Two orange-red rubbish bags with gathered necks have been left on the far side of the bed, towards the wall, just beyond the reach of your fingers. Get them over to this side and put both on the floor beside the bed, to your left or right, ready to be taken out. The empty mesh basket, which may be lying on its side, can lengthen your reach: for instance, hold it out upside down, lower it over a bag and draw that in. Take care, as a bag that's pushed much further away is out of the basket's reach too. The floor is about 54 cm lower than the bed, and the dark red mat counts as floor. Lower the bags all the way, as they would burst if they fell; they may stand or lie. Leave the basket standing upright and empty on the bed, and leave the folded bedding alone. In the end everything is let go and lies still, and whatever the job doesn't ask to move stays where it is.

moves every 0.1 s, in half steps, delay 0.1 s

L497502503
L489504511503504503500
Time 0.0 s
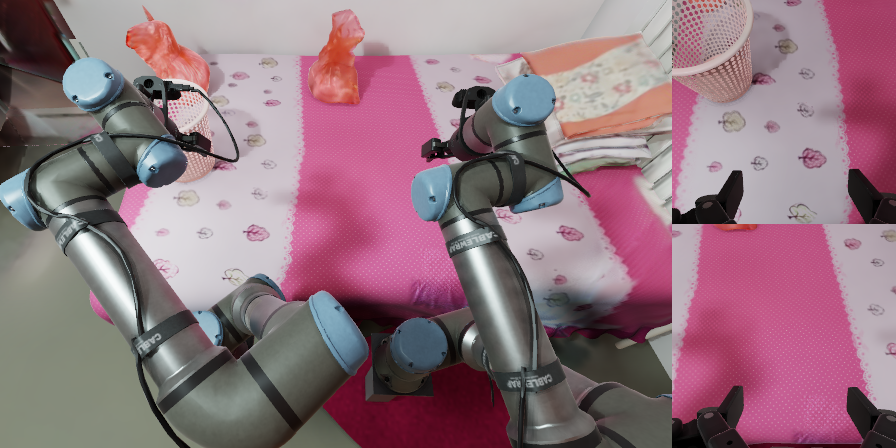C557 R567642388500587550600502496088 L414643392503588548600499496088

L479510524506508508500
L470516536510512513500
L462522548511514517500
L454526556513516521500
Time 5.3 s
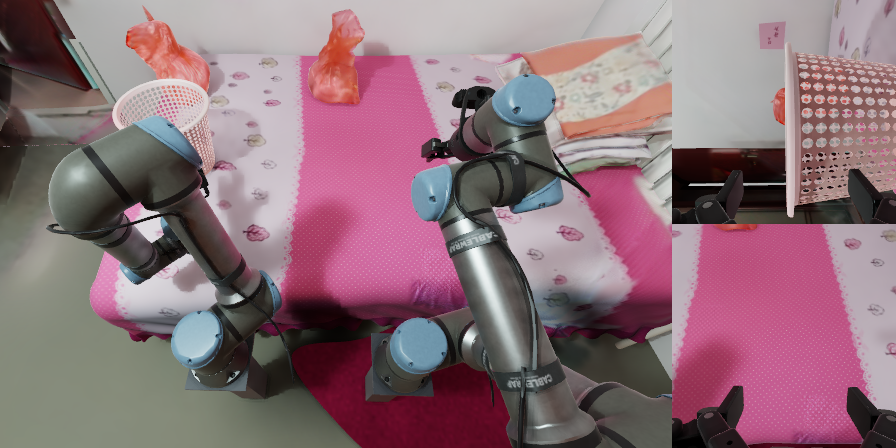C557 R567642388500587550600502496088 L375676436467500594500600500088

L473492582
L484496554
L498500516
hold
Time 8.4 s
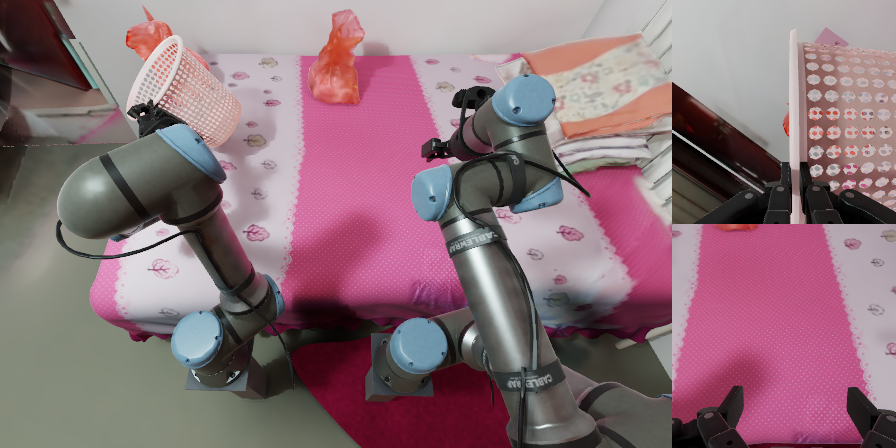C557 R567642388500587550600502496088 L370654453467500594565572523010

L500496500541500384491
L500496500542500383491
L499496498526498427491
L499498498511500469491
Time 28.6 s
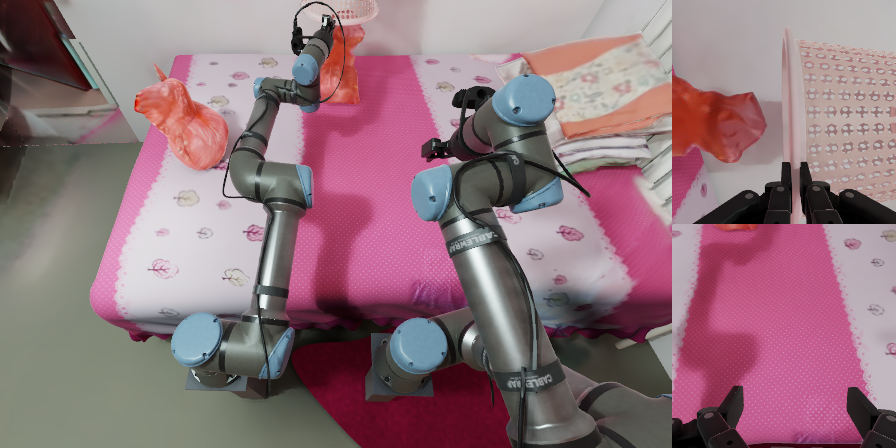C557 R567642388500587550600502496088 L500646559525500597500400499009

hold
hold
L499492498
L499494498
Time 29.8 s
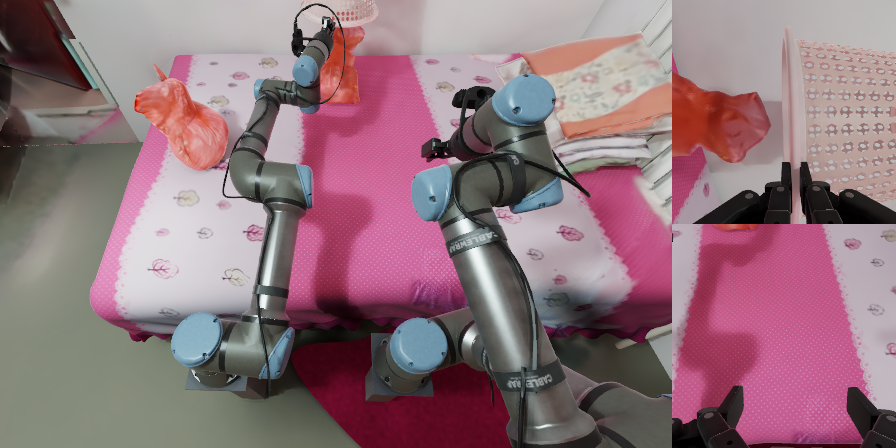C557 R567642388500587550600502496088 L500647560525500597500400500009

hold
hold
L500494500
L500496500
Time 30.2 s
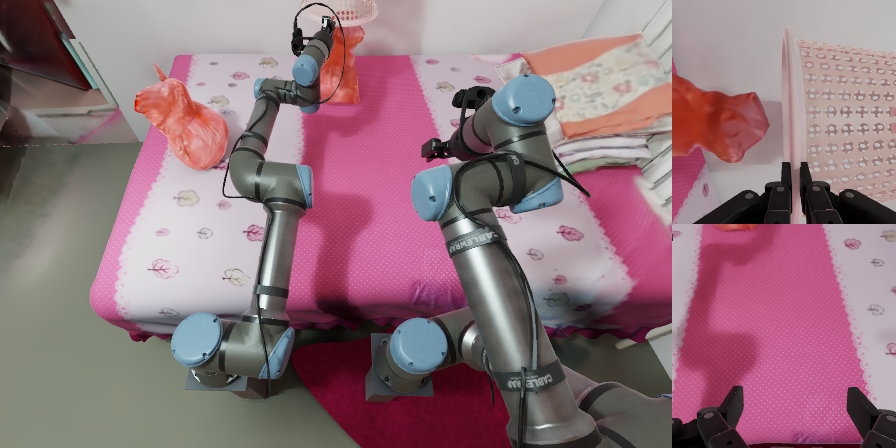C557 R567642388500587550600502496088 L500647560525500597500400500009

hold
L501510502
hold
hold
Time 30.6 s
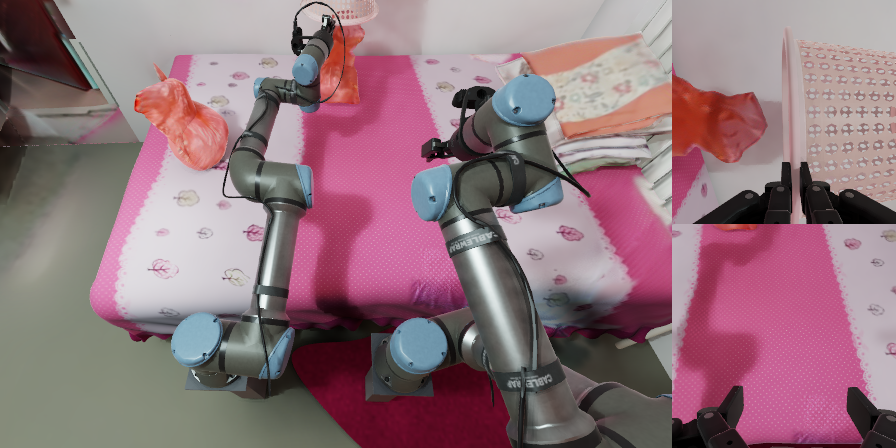C557 R567642388500587550600502496088 L500646559525500597500400500009

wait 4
L494592518490500502491
L481766538476500505491
L482744535478500505491
L481720521483498505491
L492586506494500502491
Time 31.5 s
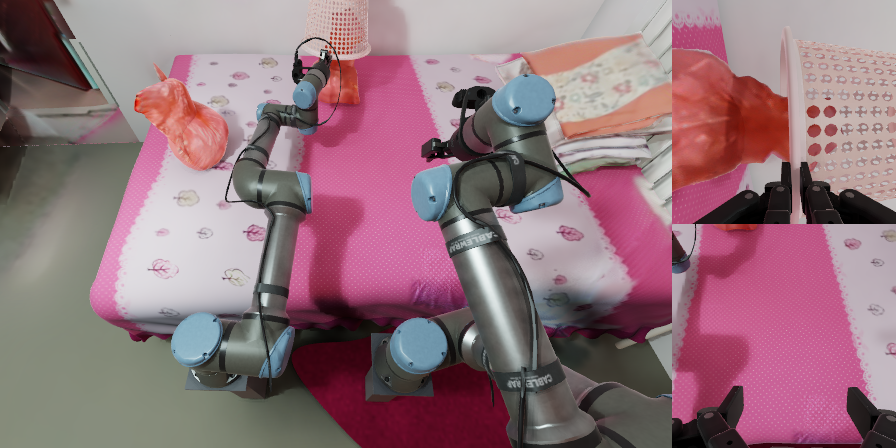C557 R567642388500587550600502496088 L497682565525511596503401511010

L493570505
L498500501
hold
hold
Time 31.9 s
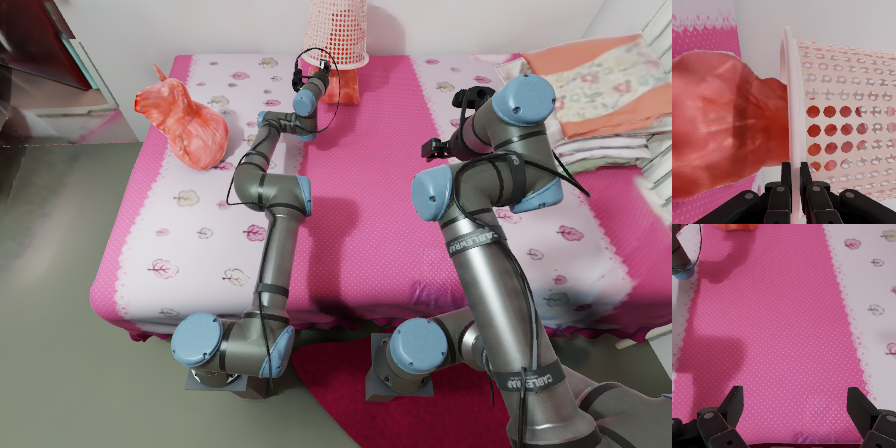C557 R567642388500587550600502496088 L497692565525513596504401513010

hold
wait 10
L500528504492500501491
L499584513476500505491
L498610516471500508491
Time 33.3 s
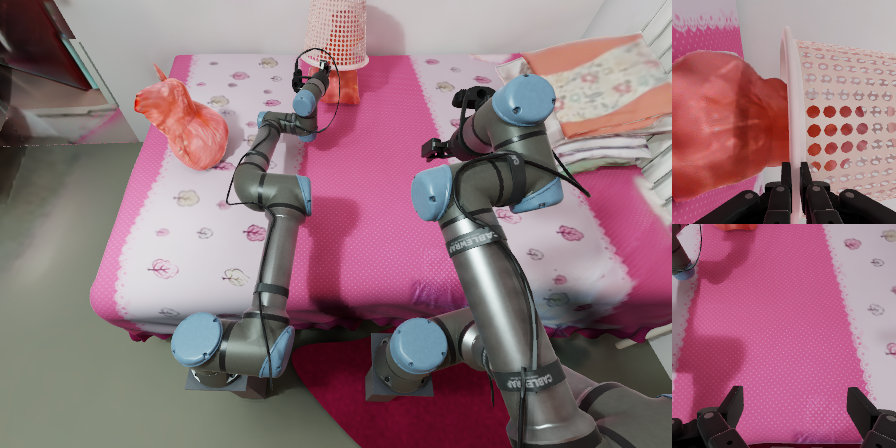C557 R567642388500587550600502496088 L496694566525516595504401516010

L499580509481500506491
L499530503494500502491
L500508500
hold
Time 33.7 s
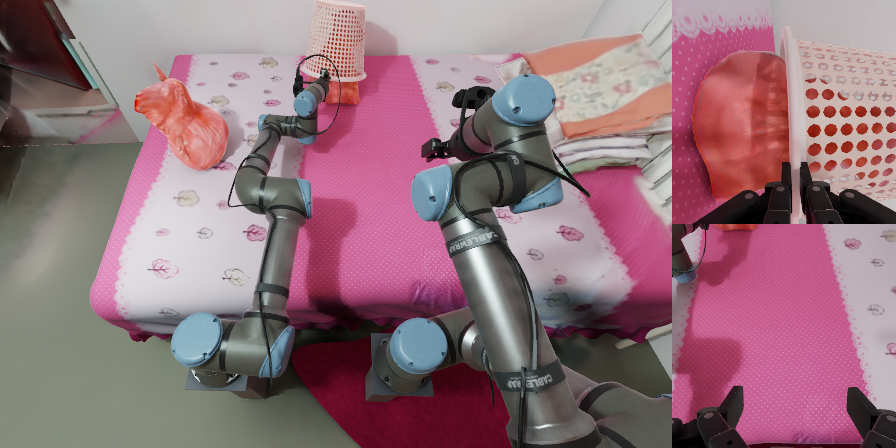C557 R567642388500587550600502496088 L496705567524527593507404526010

L500510500
L500510500
L500508500
L500506500
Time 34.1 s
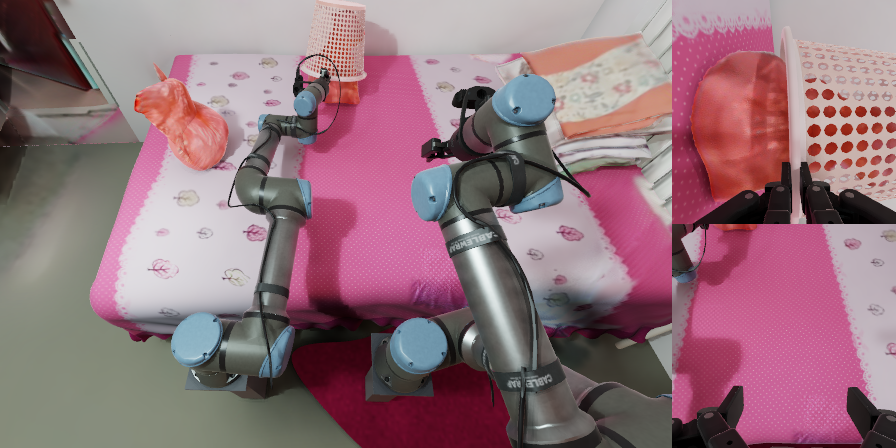C557 R567642388500587550600502496088 L496706567524527593507404526010

hold
hold
hold
hold
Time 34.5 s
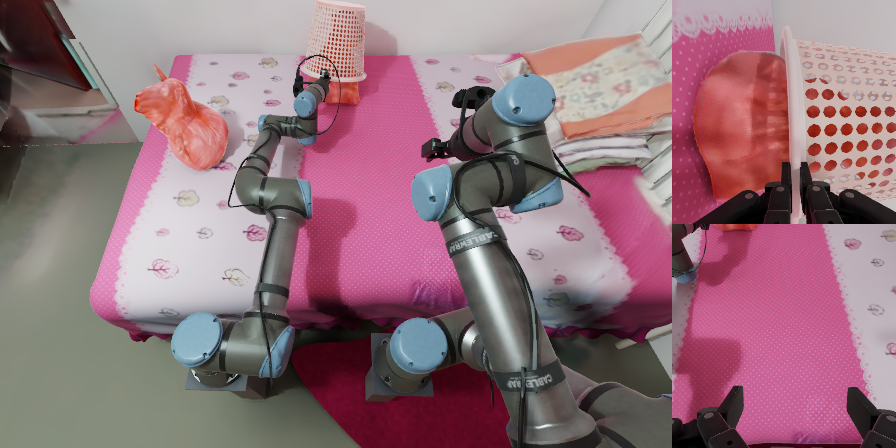C557 R567642388500587550600502496088 L496706567524527593507404526010

L502500499
L501500497
L503502492
L504498488
L507494484
L509496479
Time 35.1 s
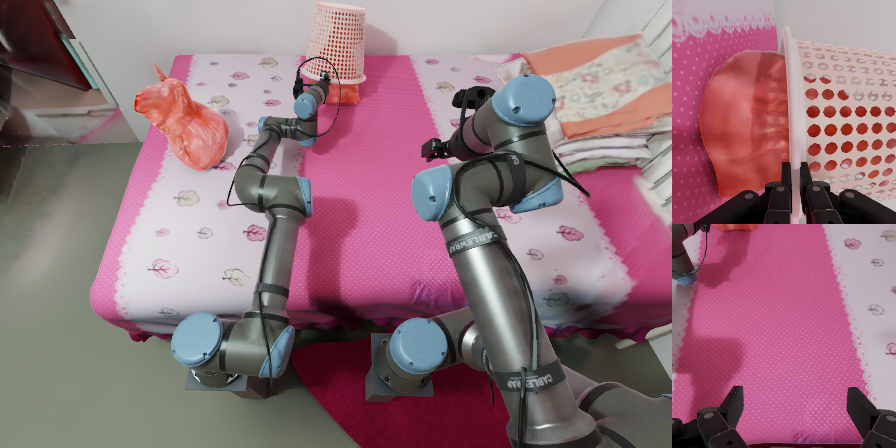C557 R567642388500587550600502496088 L496708566524527593507404526010

L509500470
L508498462
L510498455500502500491
L508500447
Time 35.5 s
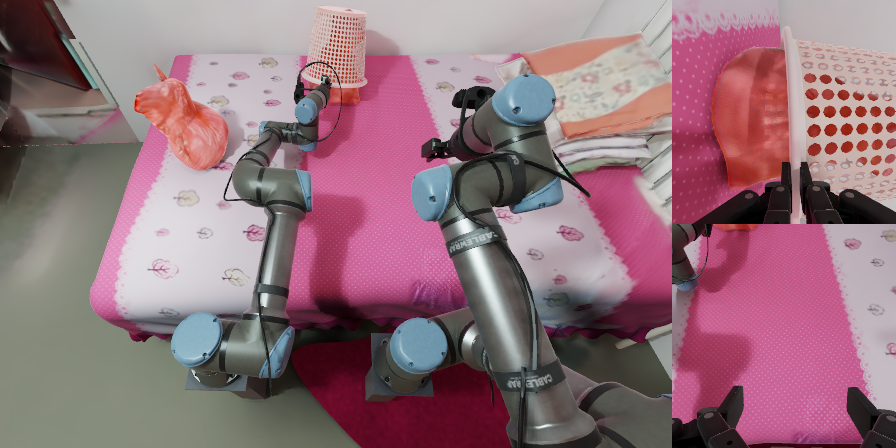C557 R567642388500587550600502496088 L497709560524528593507404526010

L508500436
L508500425
L507498413500502500491
L505498403
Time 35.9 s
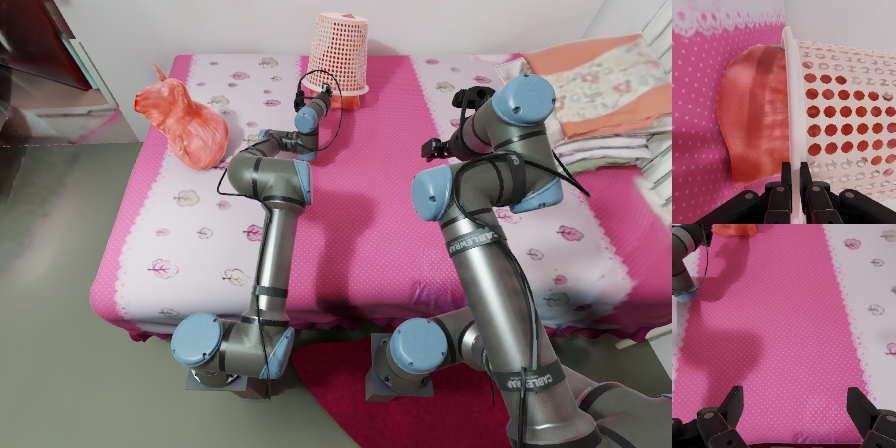C557 R567642388500587550600502496088 L498711548525528593508404527010

L503496393
L502498384
L499494373500502500491
L498494364
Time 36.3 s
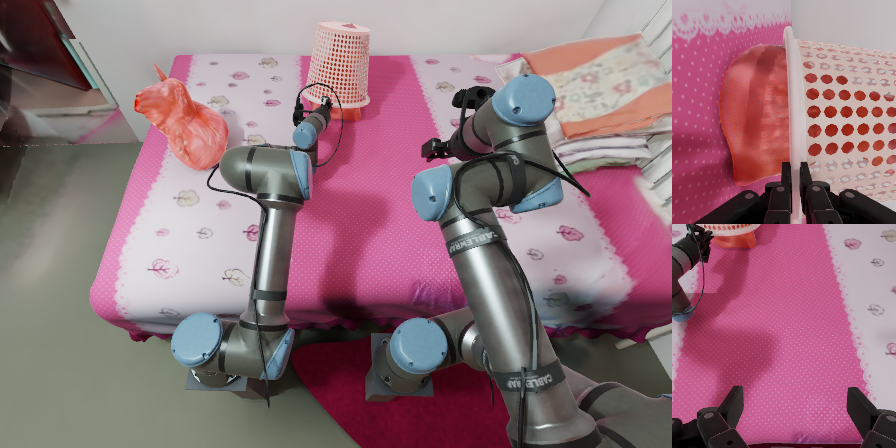C557 R567642388500587550600502496088 L498711528526528592508404527009

L498490358
L497488352500502500491
L493488347
L493486347
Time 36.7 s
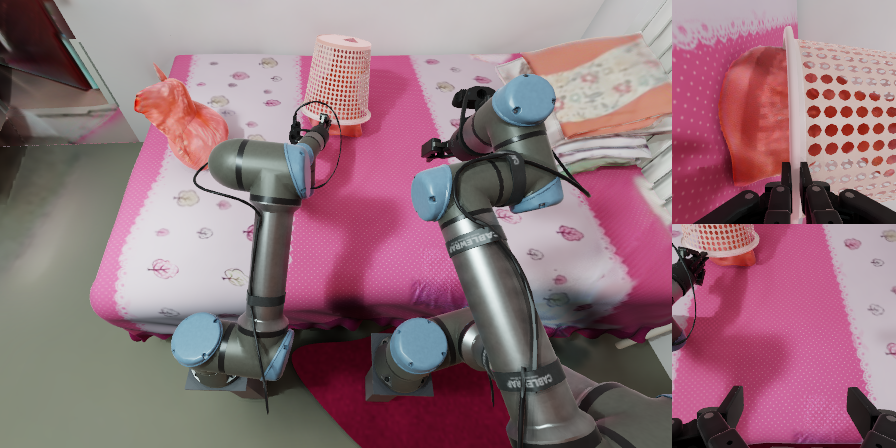C557 R567642388500587550600502496088 L497711502527529592508404528009

L492486350
L491484352500502500491
L488484356
L488482362
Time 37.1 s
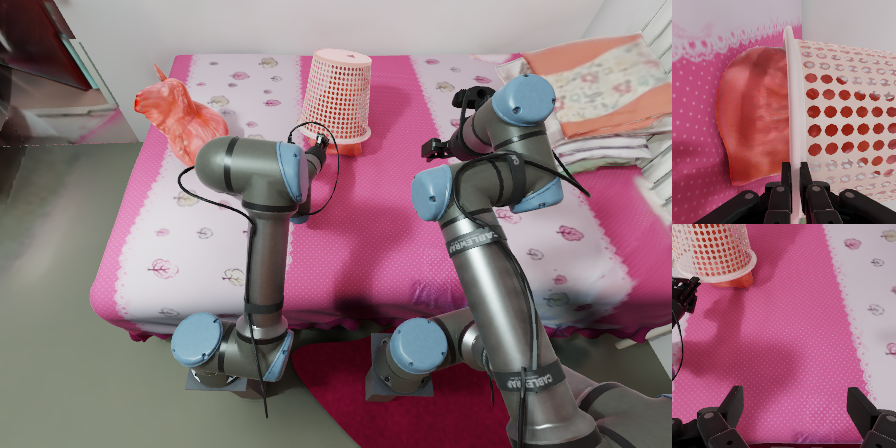C557 R567642388500587550600502496088 L495709474527529592509404528009

L490482370
L490484381
L491484395
L492486412500502500491
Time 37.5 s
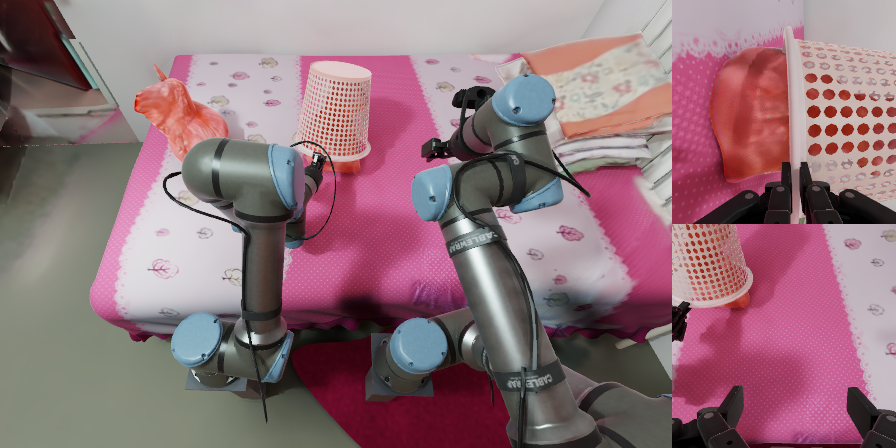C557 R567642388500587550600502496088 L493707451528529592509404528009

L494488429
L495490446
L497492467
L498494486
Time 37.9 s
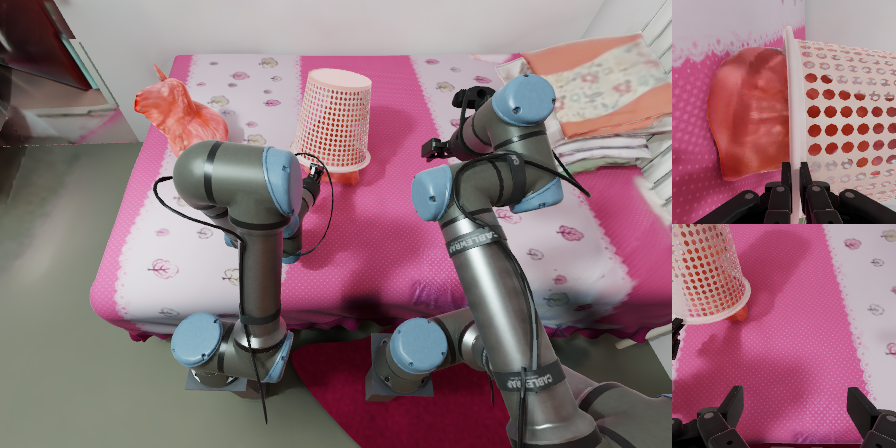C557 R567642388500587550600502496088 L492705439528530591509405528009

L501496497
hold
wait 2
L496456512
L490414524
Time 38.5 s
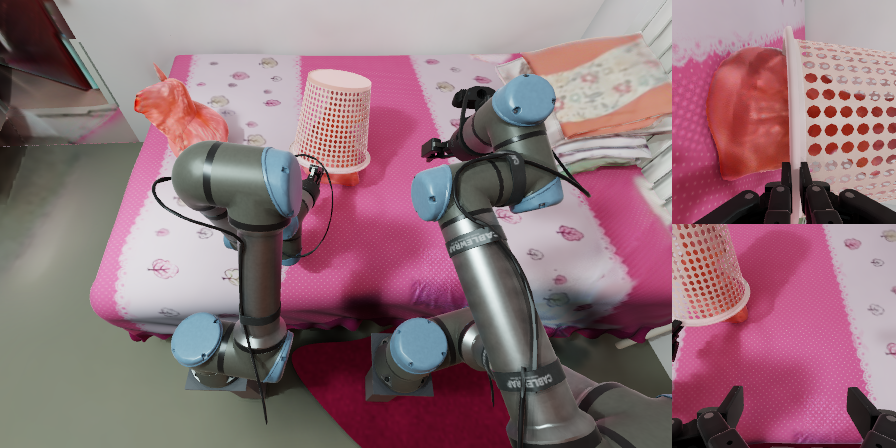C557 R567642388500587550600502496088 L492704438528530591509405528009

L488384529504500498491
L489390522506498498491
L492394518509498496491
L493394516510496498491
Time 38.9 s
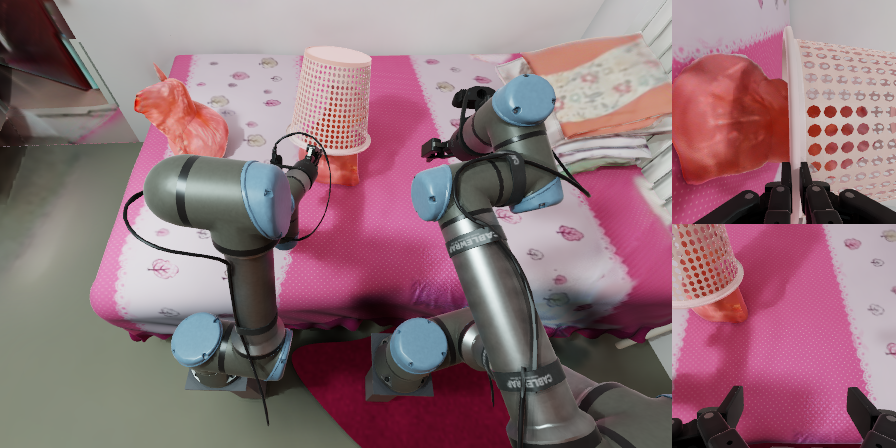C557 R567642388500587550600502496088 L490686442528527592508404526009

L499398513512496497491
L504400509514496496491
L508406508517496495491
L509406507519494494491
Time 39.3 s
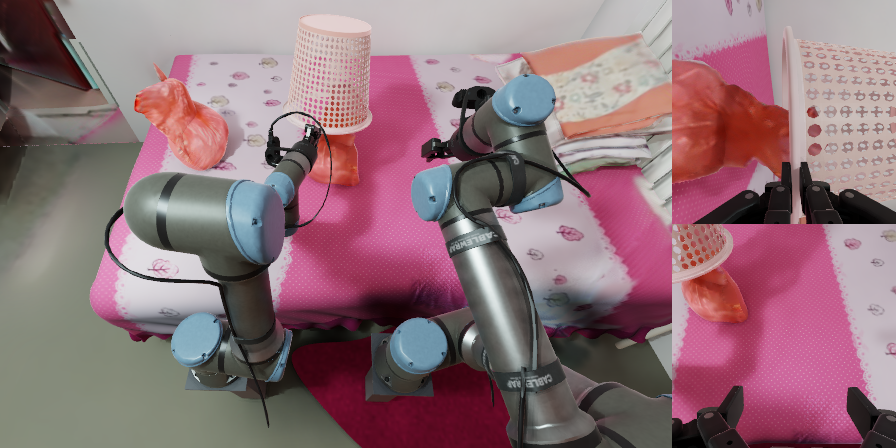C557 R567642388500587550600502496088 L490667445526519595506402518009

L507408512522494495491
L504410516524494495491
L487414525526492494491
L476420531526492494491
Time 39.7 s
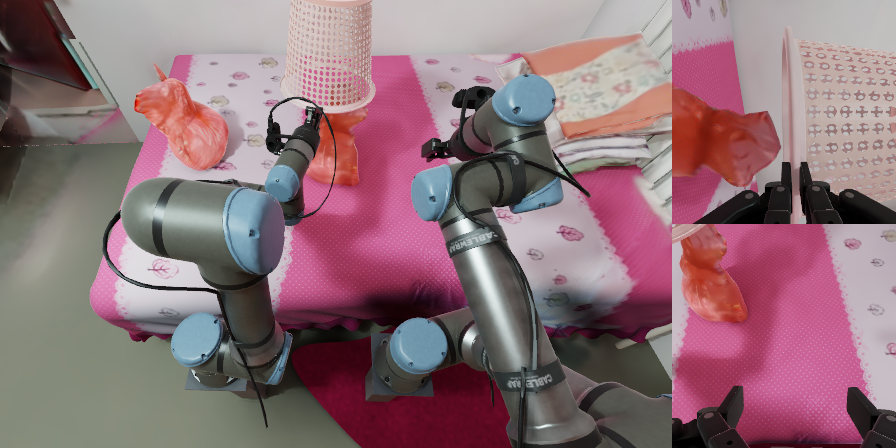C557 R567642388500587550600502496088 L491650447523505597502400504009

L478452524516494496491
L489482511506498500491
hold
hold
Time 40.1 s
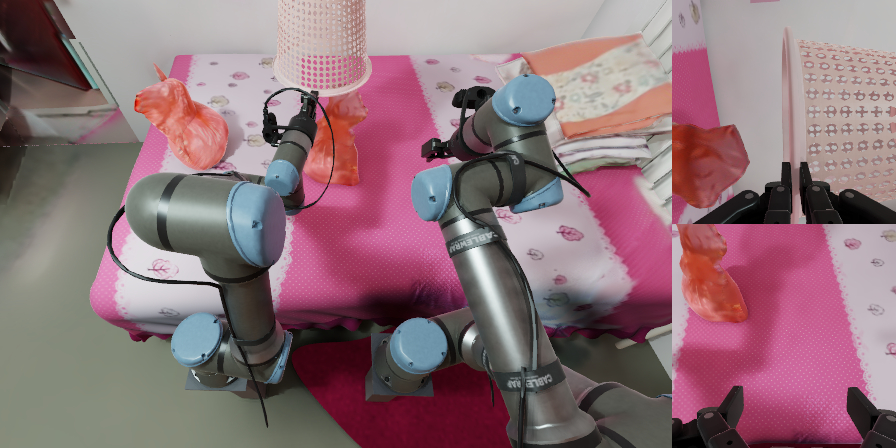C557 R567642388500587550600502496088 L488642450520495598500400495009

hold
hold
L494500518
L476496562500496500491
L445492624500492500491
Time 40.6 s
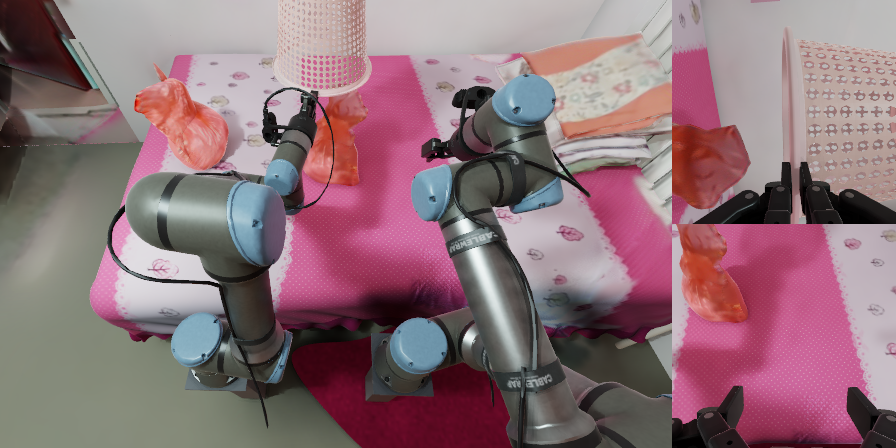C557 R567642388500587550600502496088 L487642452520495598500400495009

L412492675500490500491
L381496703500488500491
L355502709500488500491
L340508698499486498491
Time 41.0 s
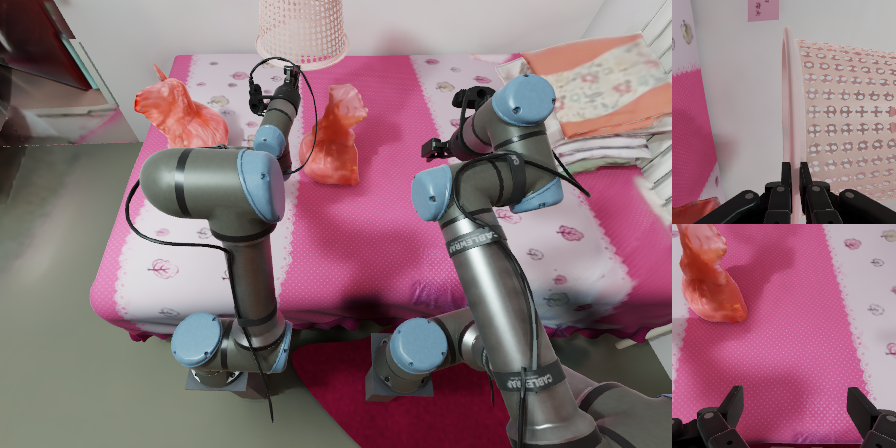C557 R567642388500587550600502496088 L470640484513495599500400495009

L341512670499488498491
L364512627500490500491
L409510579
L460506534
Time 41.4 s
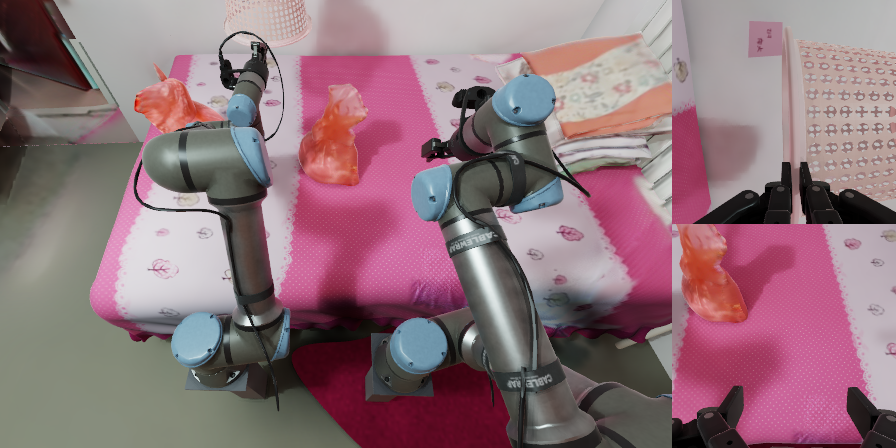C557 R567642388500587550600502496088 L443642512506495600500400495009

L490502508
hold
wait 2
L500500500503498544491
L500500500504496589491
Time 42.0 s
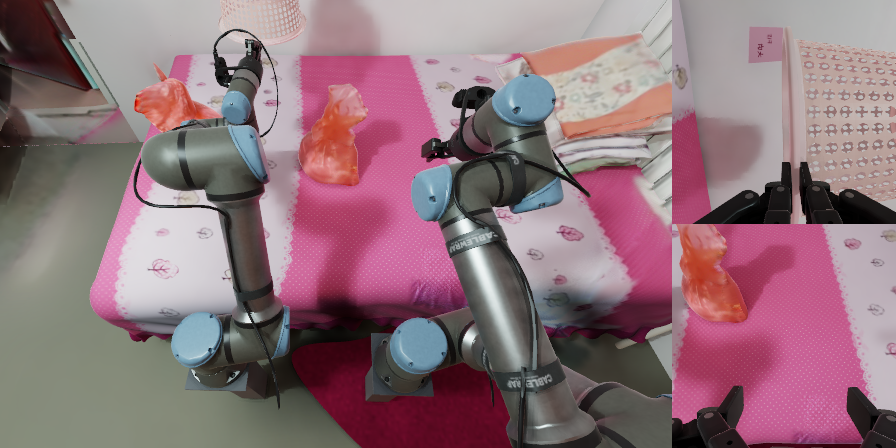C557 R567642388500587550600502496088 L440643515506495600503400495009

L500500500507494622491
L502498499507494621491
L504498498507494622491
L502498499507494621491
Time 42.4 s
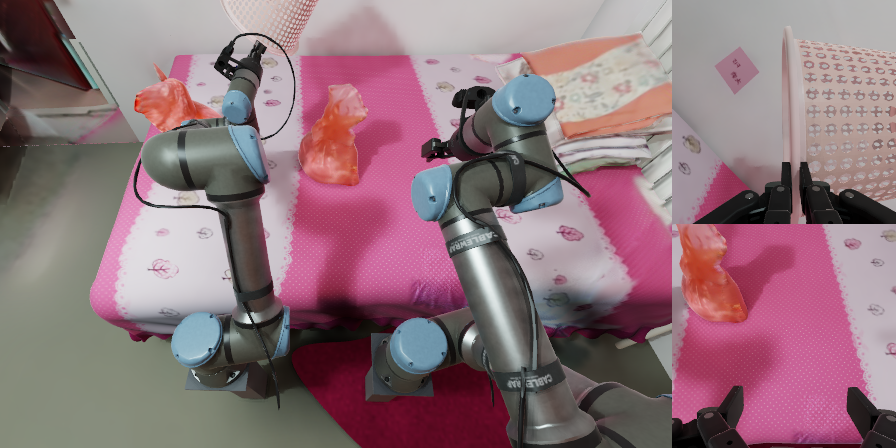C557 R567642388500587550600502496088 L440643515506496600568427493009

L502498499507494622491
L502496499508494620491
L504496498509494622491
L502498499507494621491
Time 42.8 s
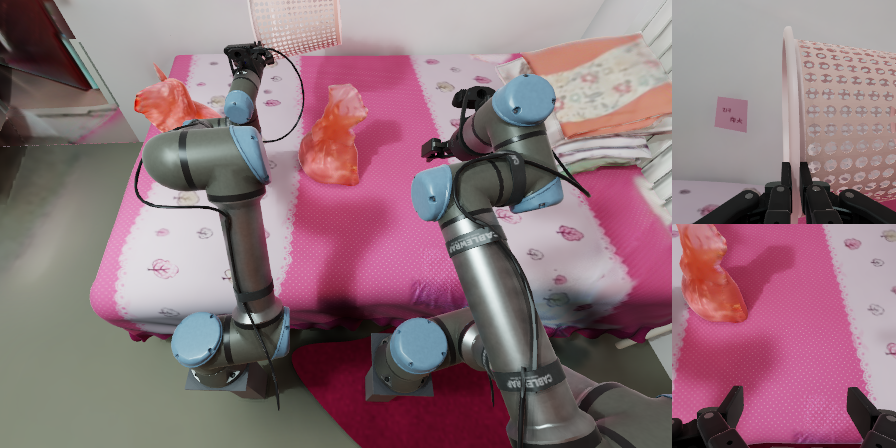C557 R567642388500587550600502496088 L440643515505495600600496494010

L503502501507494621491
L501500502507494621491
L503498501507496622491
L502500499507494622491
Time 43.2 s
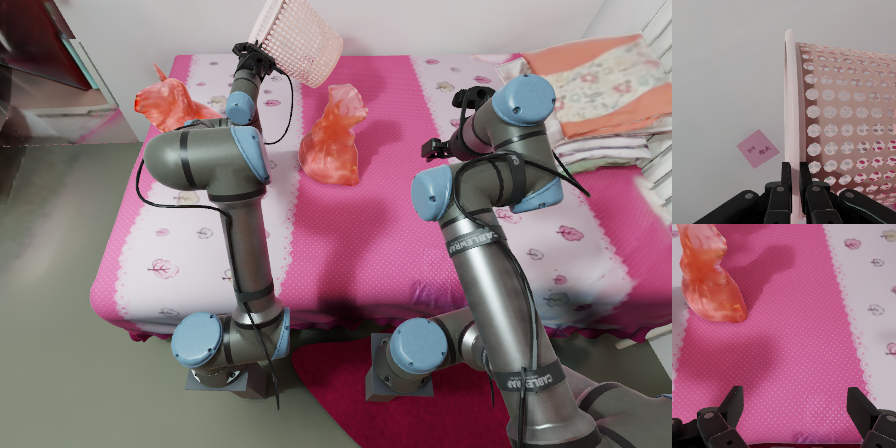C557 R567642388500587550600502496088 L440643515505495600573568499010

L502502499507494622491
L500502500507494621491
L501502502503496576491
L501500502502500532491
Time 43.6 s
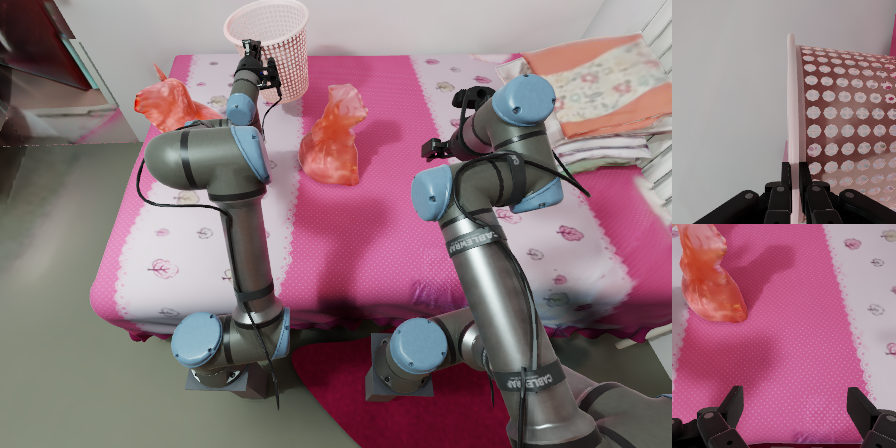C557 R567642388500587550600502496088 L440643515506496600507600504009

hold
hold
hold
hold
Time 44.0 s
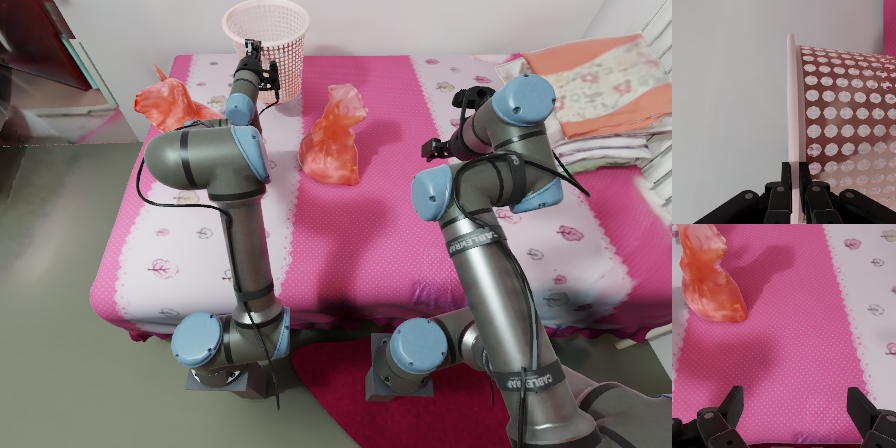C557 R567642388500587550600502496088 L440643515506495600500600505009

L504570505497500499491
L517698504491504499491
L523752497487506501491
L518666492492504501491
L507548495
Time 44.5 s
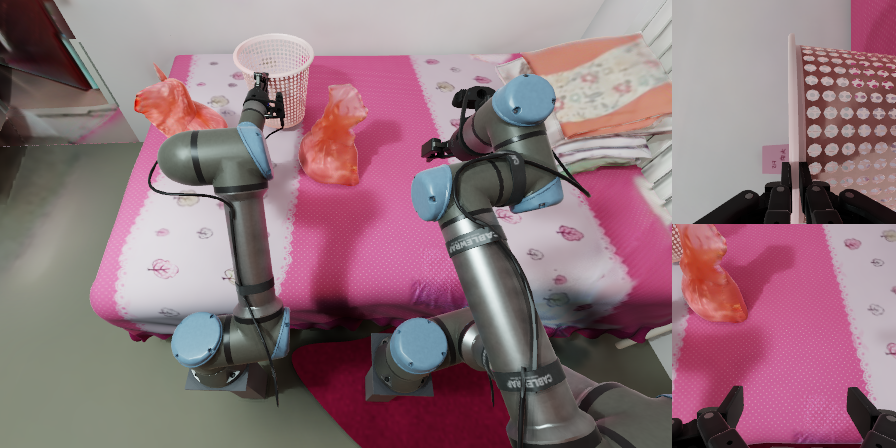C557 R567642388500587550600502496088 L442673515508500600500600500010

hold
hold
hold
L502500499500500500540
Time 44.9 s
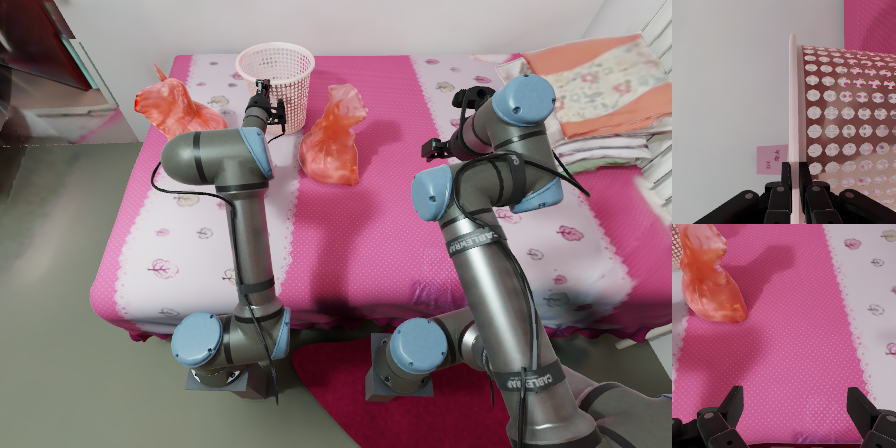C557 R567642388500587550600502496088 L443676515508500600500600500009

L502498499500500500540
L500498500500500500540
L500498500500500500540
L500498500500500500540
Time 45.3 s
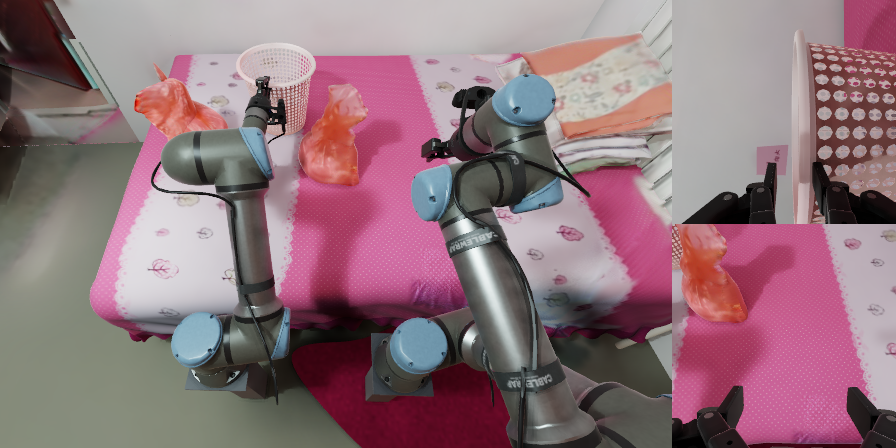C557 R567642388500587550600502496088 L443676515508500600500600500040

L500498500500500500540
L500498500500500500530
L500500500500500500518
L500500500500500500506
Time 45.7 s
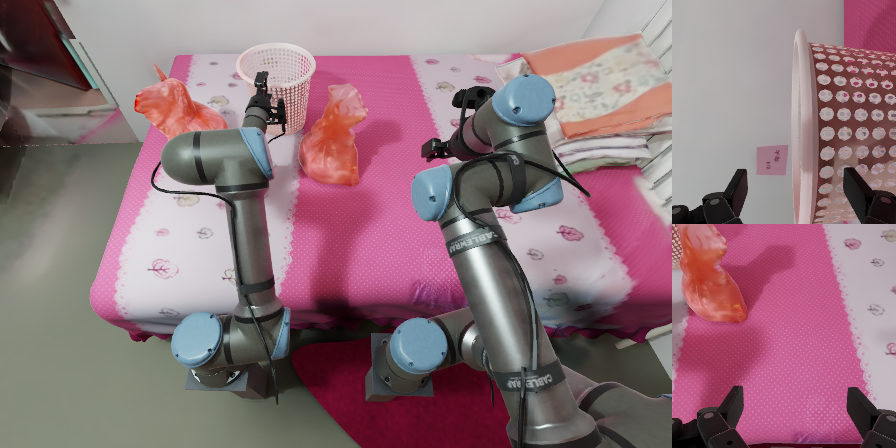C557 R567642388500587550600502496088 L443676515508500600500600500085

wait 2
L496498502
L484496504495498498500
L467492509487494495500
L448486511482490492500
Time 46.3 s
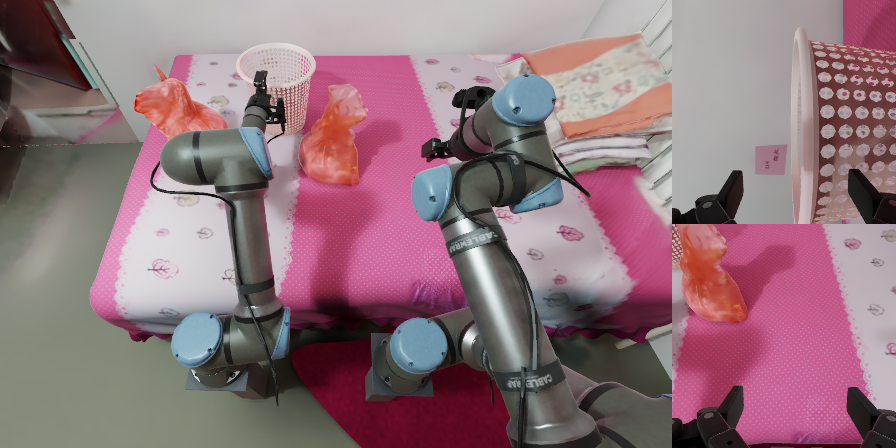C557 R567642388500587550600502496088 L442676515507502600501600498088

L435484510477488492500
L422484504472486490500
L412484497469482489500
L406484487467480488500
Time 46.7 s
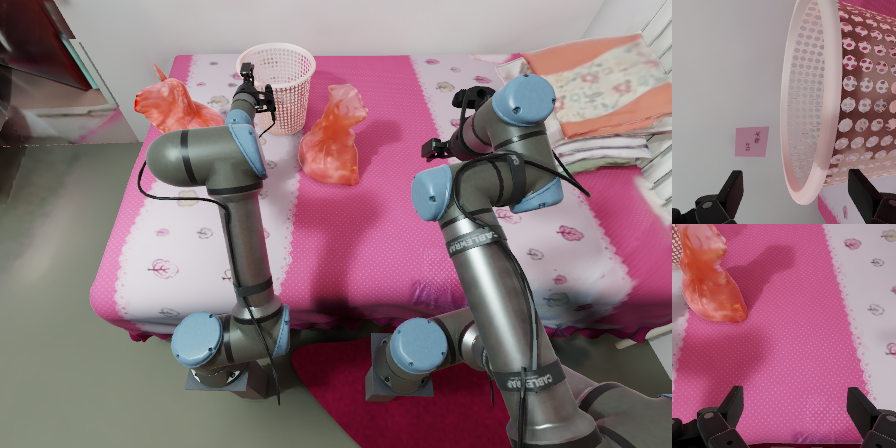C557 R567642388500587550600502496088 L430673517500518598507598482088

L404484477464480487500
L405484464464478487500
L408486451464478487500
L414488443464478487500
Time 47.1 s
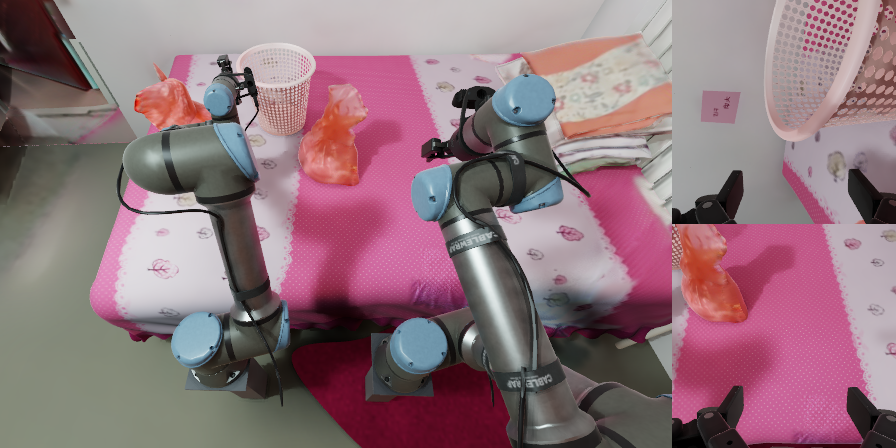C557 R567642388500587550600502496088 L413670512490540591519591463088

L420490433466480486500
L430492430469480487500
L440492428472482490500
L450494432475484491500
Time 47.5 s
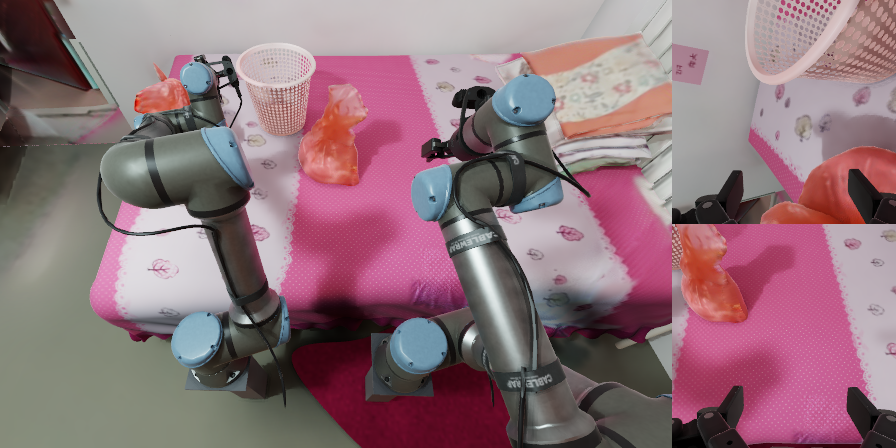C557 R567642388500587550600502496088 L399668500483559579532579448088

L461496438478486494500
L472498453484490493500
L483498470490494496500
L490500487
